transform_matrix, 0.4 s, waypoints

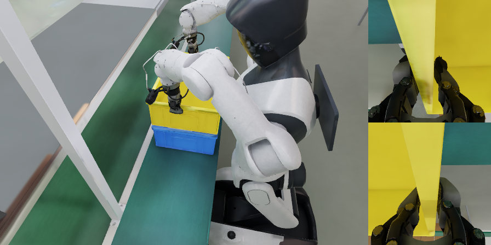R 344 -525 307, -16 0 -99, 0 -100 0, 15. L 347 -75 310, -15 -1 -99, 0 -100 1, 13. Camera 176 645 1042, 13 -66 -74, -98 -19 0
right matrix: 0.988 0.000 -0.157 0.344 0.000 -1.000 0.002 -0.525 -0.157 -0.002 -0.988 0.307; gripper: 0.015
left matrix: 0.989 -0.003 -0.151 0.347 -0.005 -1.000 -0.008 -0.075 -0.151 0.008 -0.989 0.310; gripper: 0.013

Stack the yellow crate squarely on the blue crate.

right matrix: 0.987 -0.002 -0.160 0.342 -0.002 -1.000 0.001 -0.525 -0.160 -0.001 -0.987 0.300; gripper: 0.000
left matrix: 0.988 -0.007 -0.155 0.346 -0.008 -1.000 -0.004 -0.074 -0.155 0.005 -0.988 0.302; gripper: 0.000
